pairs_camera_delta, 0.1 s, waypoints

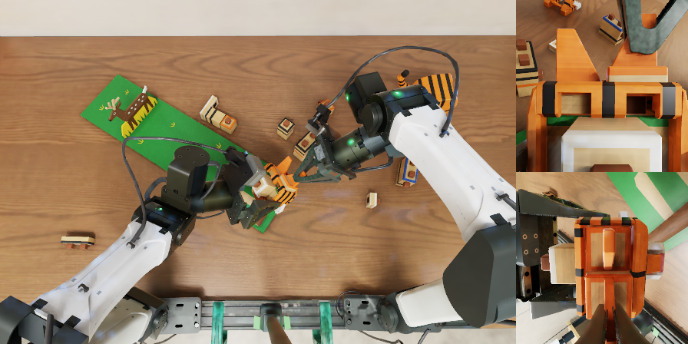R 80 10 619, -74 43 51, 63 22 74, 5. L 19 35 652, 88 -8 47, 37 74 -56, 78. Camera 784, 0 -33 -95

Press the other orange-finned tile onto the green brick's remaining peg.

R: position x=-5 y=-2 z=-6 rotation rx=+1.0 ry=-1.3 rz=-0.5 grip=-5 | L: position x=+7 y=-15 z=-4 rotation rx=+1.5 ry=+0.5 rz=-0.4 grip=-40
